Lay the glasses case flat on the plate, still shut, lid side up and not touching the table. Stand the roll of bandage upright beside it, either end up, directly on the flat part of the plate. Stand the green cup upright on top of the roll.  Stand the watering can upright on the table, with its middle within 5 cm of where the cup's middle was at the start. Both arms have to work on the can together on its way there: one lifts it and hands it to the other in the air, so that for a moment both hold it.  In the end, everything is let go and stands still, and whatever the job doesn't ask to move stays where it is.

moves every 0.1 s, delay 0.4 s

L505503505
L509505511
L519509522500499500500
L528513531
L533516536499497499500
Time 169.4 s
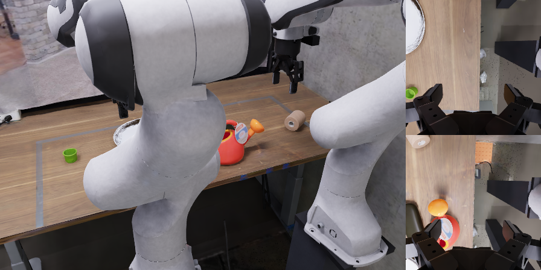C533 R567623507504600495540494408085e610533402 L450617459500600499539499408085e497534351

L535516539499497499500
L535515541499497498500
L535514542499497498500
L527510532499497498500
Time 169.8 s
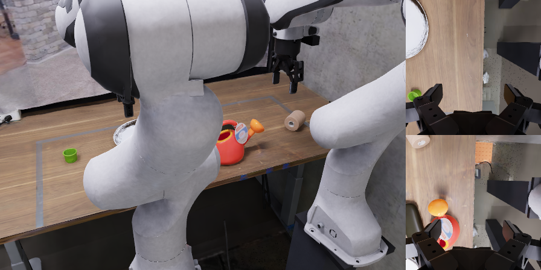C533 R567623507504600495540494408085e610533402 L455619465499600501539501408085e496533354

L527510533499497498500
L528510534499497498500
L532511538499496498500
L527510531499497498500
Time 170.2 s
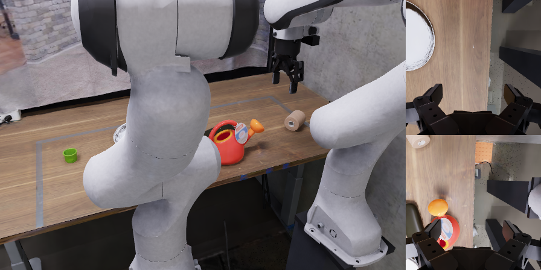C533 R567623507504600495540494408085e610533402 L463622474498600501540501408085e494530361

L529511533499497498500
L530512535499497498500
L534513538499497498500
L528511531499497497500
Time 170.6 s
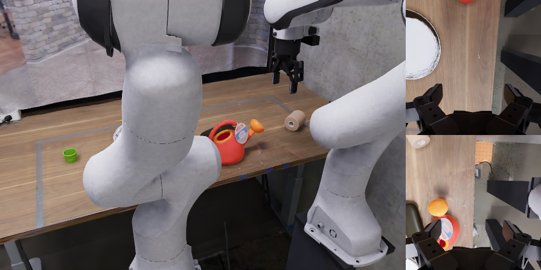C533 R567623507504600495540494408085e610533402 L471625484498600500542501409085e492527370

L529512532499497498500
L529513534499497498500
L532514538499497498500
L526512531499497499500
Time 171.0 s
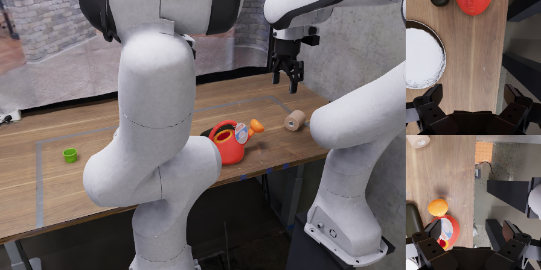C533 R567623507504600495540494408085e610533402 L478627493498600501543501410085e490526379

L526515533498498499500
L526516535498497500500
L529517538
L524515532
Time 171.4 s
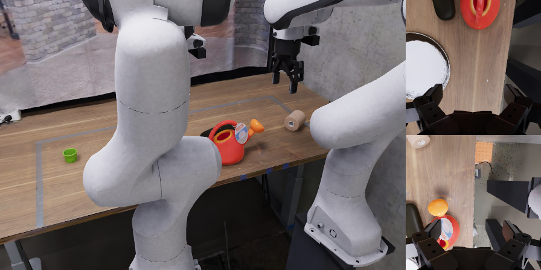C533 R567623507504600495540494408085e610533402 L486630501500600501545501411085e488526388

L525517533
L526519534499498500500
L528521538500497501500
L523517531
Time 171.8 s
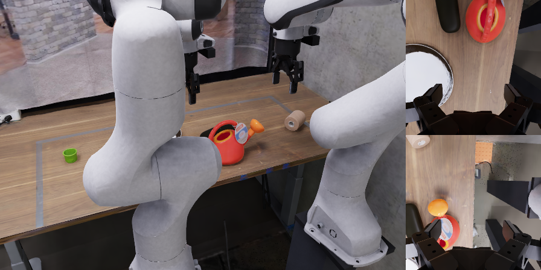C533 R567623507504600495540494408085e610533402 L493633510500600500546500411085e486527398

L525520532
L526522533499498500500
L528524537499497500500
L523521531
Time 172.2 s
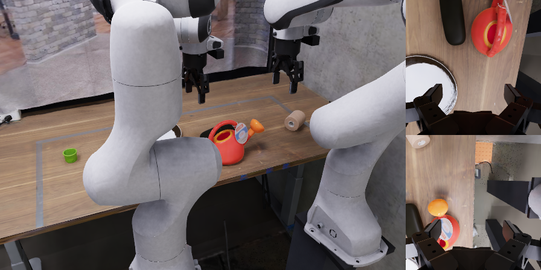C533 R567623507504600495540494408085e610533402 L500637518500600500548500412085e484529408

L524524532
L524527533500498500500
L527529536500497501500
L522525529
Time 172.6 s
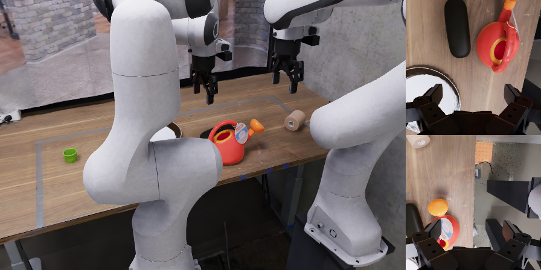C533 R567623507504600495540494408085e610533402 L507642526500600500549500413085e483533418

L522528529
L521531530500497501500
L521535533
L517530528
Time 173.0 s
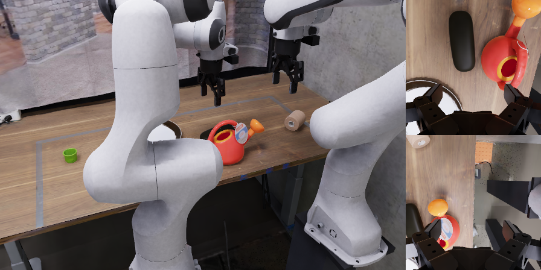C533 R567623507504600495540494408085e610533402 L513648533501600500550500414085e483538427

L516531526
L513529523500498501500
L512527522
L511525520
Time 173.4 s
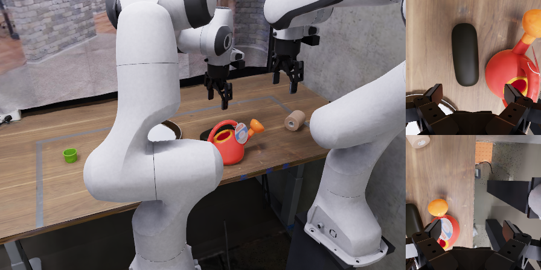C533 R567623507504600495540494408085e610533402 L519656540501600500552499414085e484544436

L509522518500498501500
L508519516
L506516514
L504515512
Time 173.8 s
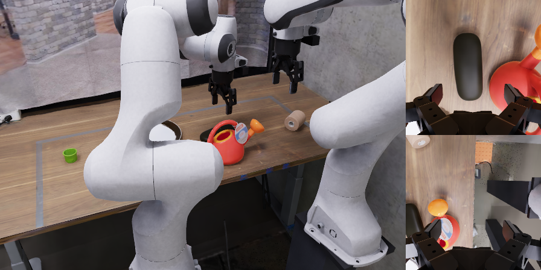C533 R567623507504600495540494408085e610533402 L523662545501600499552499415085e485550442

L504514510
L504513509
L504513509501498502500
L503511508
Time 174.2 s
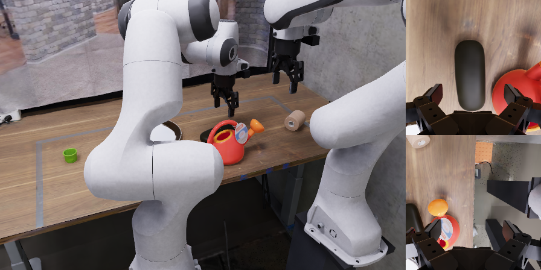C533 R567623507504600495540494408085e610533402 L525666547502600499553498415085e486554446

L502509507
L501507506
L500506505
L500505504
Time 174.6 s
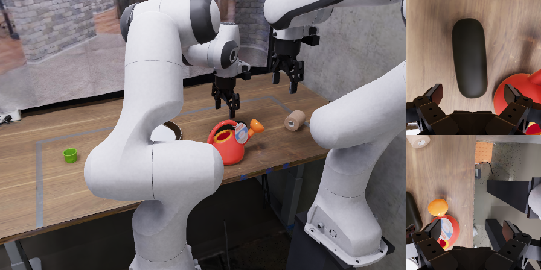C533 R567623507504600495540494408085e610533402 L526669549502600499553498415085e486556447

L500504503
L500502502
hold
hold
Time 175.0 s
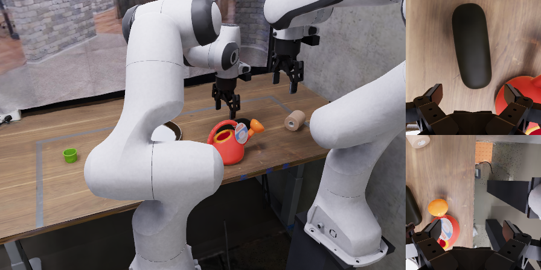C533 R567623507504600495540494408085e610533402 L526670550500600499554499416085e487557448

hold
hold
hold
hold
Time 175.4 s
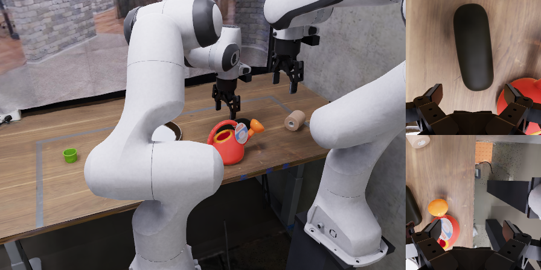C533 R567623507504600495540494408085e610533402 L526671550500600500554500416085e488558449

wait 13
L504500501500499500500
L509500504500497500500
L520500510500492500500
L531501517500489500500
L532502519499489500500
L529504519499490500500
L518512516499493500500
L509519513499495499500
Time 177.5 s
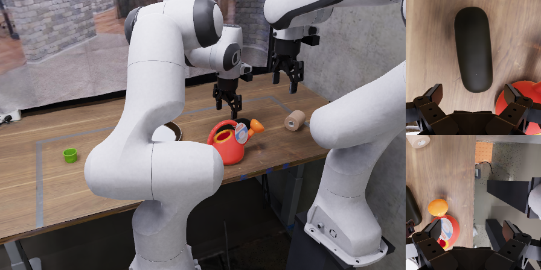C533 R567623507504600495540494408085e610533402 L529670551500600500559500419085e489559449

L503533510
L501544509500498499500
L502540509
L504541509
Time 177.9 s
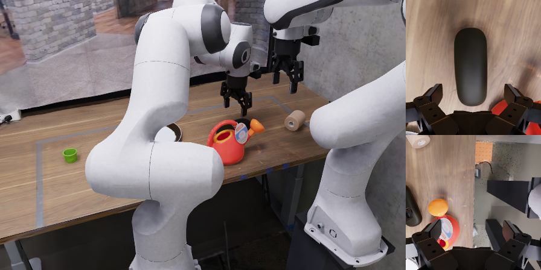C533 R567623507504600495540494408085e610533402 L535670554499600501563501423085e493563451

L505539510
L505533510
L505529509
L504522509
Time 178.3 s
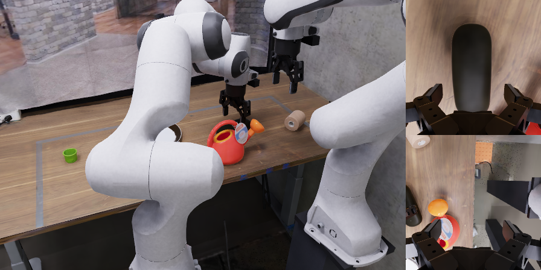C533 R567623507504600495540494408085e610533402 L535681554500600499565499424085e493568454

L503516509
L503510509
L503506510
L503504509
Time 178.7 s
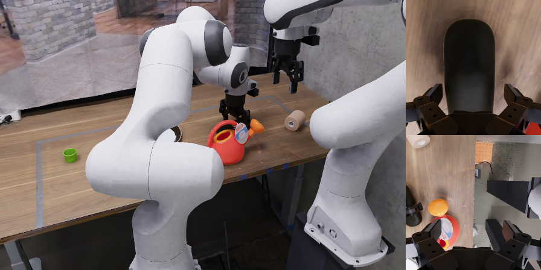C533 R567623507504600495540494408085e610533402 L535689554500600499564499424085e494572456

L503504509
L503504508
L502505508
L502504507501499500460
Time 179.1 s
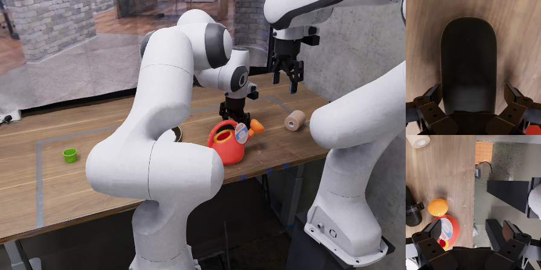C533 R567623507504600495540494408085e610533402 L535691554500600499564499424085e494574457

L502504505500499500460
L501502503500500500460
L500501501500500500460
L499492500499500500460
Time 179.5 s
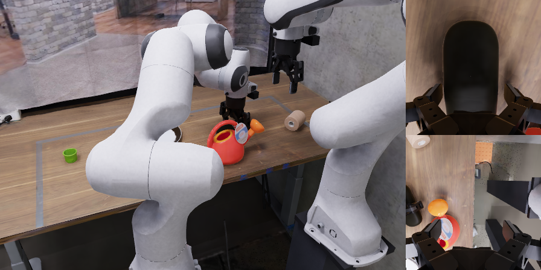C533 R567623507504600495540494408085e610533402 L535692555500600500565500424083e495574457

L498485499499500500460
L489473499499502500460
L479463497499504500490
L476462494498505501490
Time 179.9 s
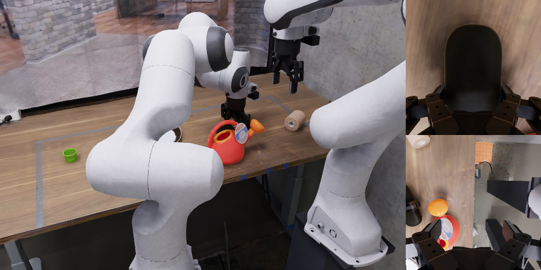C533 R567623507504600495540494408085e610533402 L536692556500600500565500424065e495576458

R502503504501499499500 L465463491498507500490
R504505509503498498500 L457468487497509500490
R506508513504497497500 L451472483497510500490
R513514524506494495500 L448477480496510499490
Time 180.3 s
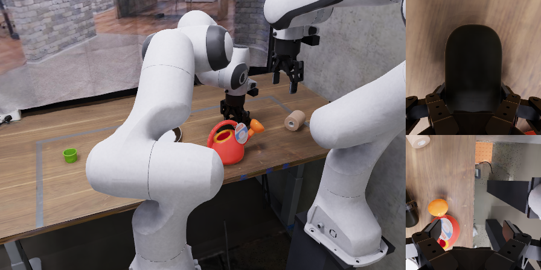C533 R567623507504600495540494408085e610533402 L534687559500600502564502424065e494574457

R518520532508492493500 L448480479496511499490
R523525539510490491500 L449481478496511499490
R525527542510489490500 L453483478497511498490
R525527543510488490500 L455484478497511498490
